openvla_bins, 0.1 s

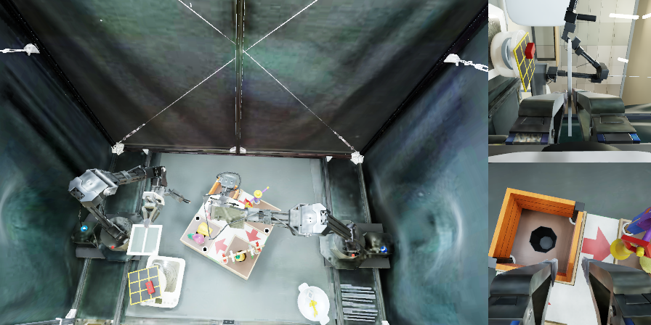R -60 160 1122, 16 -2 99, 95 26 -15, 25. L -358 234 1035, -3 89 -45, 3 -44 -90, 4. Camera 1244, 3 -43 -90

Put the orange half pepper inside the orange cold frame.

120 138 124 123 113 91 180 128 128 128 128 128 128 0
